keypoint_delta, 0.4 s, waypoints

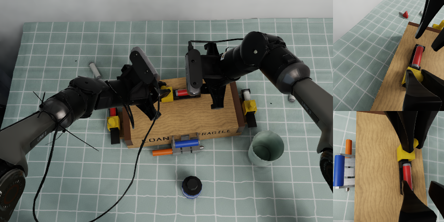R 44 723 363, -52 84 13, -11 -22 97, 32. L -30 733 355, 68 63 37, 48 0 -88, 15. Camera 849, -3 93 38, 100 3 0

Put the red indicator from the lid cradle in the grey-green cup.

R486533503501500502502503494 L500500500493500513508500487
